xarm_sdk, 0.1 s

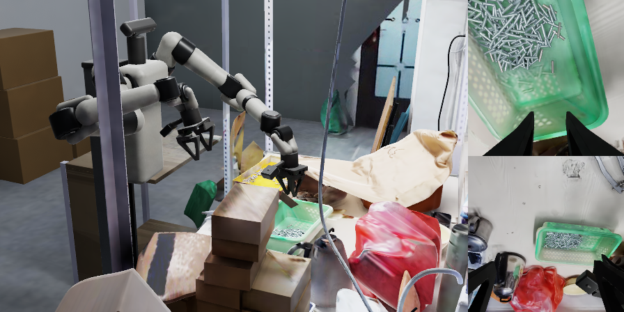R 305 -197 286, 31 -1 -95, 1 100 -1, 90. L 542 -32 120, 10 -6 -99, -87 49 -12, 29. Camera 913 -1593 828, -32 88 -34, 94 34 0
right.set_servo_cartesian([305.0, -196.9, 286.3, -179.6, 18.1, 179.5])
right.set_gripper_position(846)
left.set_servo_cartesian([542.1, -31.9, 120.2, -173.4, 0.0, -119.3])
left.set_gripper_position(271)

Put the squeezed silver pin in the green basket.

right.set_gripper_position(843)
left.set_servo_cartesian([540.6, -31.3, 119.0, -173.6, -0.2, -119.2])
left.set_gripper_position(284)
